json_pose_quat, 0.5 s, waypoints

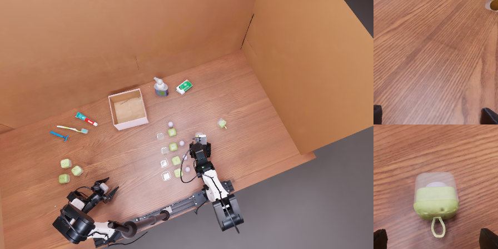R 267 -293 78, 68 -25 -69, -34 -94 1, 65. L 240 224 51, 42 -81 -41, -89 -47 1, 70. Camera 3 -113 1429, 28 -11 -95, -37 -93 0
{"right": {"position": [0.267, -0.293, 0.078], "rotation": [0.071, 0.906, -0.156, 0.387], "gripper": 0.065}, "left": {"position": [0.240, 0.224, 0.051], "rotation": [0.285, 0.719, -0.432, 0.464], "gripper": 0.070}}

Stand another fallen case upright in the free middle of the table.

{"right": {"position": [0.306, -0.310, 0.026], "rotation": [0.065, 0.906, -0.148, 0.390]}, "left": {"rotation": [0.285, 0.719, -0.431, 0.465]}}
